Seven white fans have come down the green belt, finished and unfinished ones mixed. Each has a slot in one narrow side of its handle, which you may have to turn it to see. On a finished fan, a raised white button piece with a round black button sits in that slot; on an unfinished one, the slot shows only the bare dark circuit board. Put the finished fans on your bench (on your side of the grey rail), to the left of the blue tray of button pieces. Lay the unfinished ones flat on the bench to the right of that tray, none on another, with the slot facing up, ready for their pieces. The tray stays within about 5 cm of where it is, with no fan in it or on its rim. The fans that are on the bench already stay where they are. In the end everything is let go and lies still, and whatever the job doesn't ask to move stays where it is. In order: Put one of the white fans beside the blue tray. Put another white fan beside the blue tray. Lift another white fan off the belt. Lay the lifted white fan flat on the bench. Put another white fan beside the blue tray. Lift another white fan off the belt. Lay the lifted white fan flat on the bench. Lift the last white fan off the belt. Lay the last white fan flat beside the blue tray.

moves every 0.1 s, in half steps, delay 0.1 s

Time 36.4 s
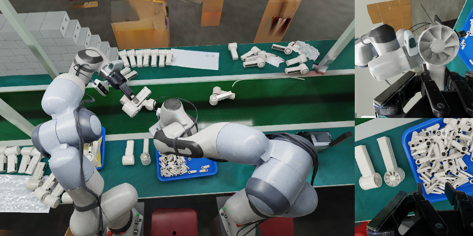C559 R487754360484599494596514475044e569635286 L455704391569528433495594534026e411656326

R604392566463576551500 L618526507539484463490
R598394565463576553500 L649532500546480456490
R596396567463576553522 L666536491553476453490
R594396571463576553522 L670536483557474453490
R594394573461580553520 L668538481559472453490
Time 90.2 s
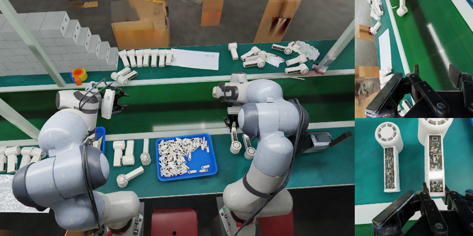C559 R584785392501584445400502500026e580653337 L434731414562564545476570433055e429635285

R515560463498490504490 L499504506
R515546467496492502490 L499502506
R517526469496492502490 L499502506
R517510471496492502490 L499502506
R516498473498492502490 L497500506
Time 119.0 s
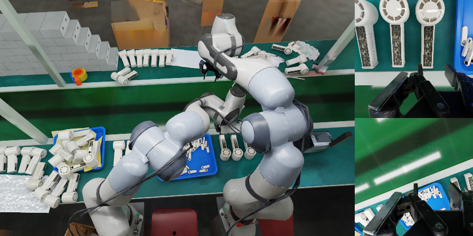C559 R544717436493599492594504466056e578645325 L567775388500600493400499494044e485667316

hold
hold
hold
hold
hold
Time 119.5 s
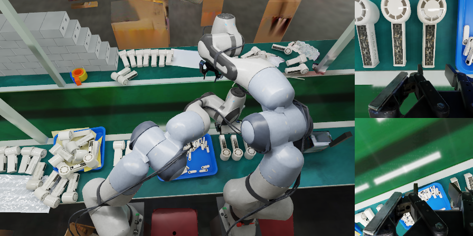C559 R544717436493599492594504466056e578645325 L568776388500600493400499494044e485668316

hold
hold
hold
hold
hold
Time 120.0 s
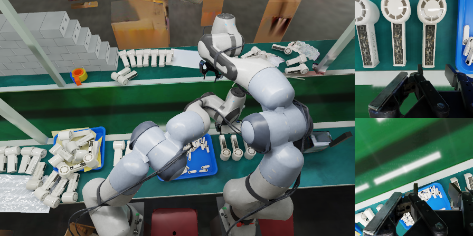C559 R544717436493599492594504466056e578645325 L568776388500600493400499494044e485668316

hold
hold
hold
hold
hold
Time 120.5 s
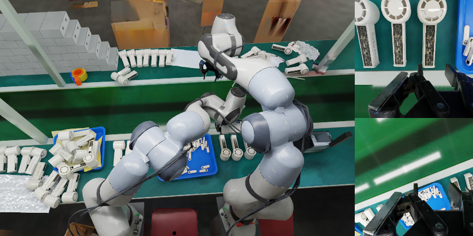C559 R544717436493599492594504466056e578645325 L568776388500600493400499494044e485668316

done
